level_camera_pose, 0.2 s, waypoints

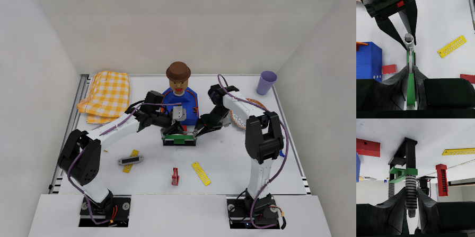R 71 833 438, -45 86 -24, 47 0 -88, 20. L 3 793 431, 88 48 -3, -3 0 -100, 12. Camera 935, -2 85 53, 100 2 0
R518708359455586476547500412020 L501698358588548497497500400012

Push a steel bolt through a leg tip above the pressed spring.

R519711360458588477547499412000 L501698358588548497497500400000
